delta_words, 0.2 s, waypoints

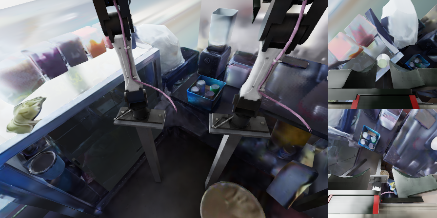R 362 232 648, 9 87 48, 99 -1 -17, 70. L -215 210 870, -14 67 73, 99 3 16, 37. Camera 818, -6 74 67, 100 7 0

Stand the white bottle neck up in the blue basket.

R right 0 ccw 1 L right 98 up 12 near 22 tipaway 4 cw 12 tipright 4 close 37
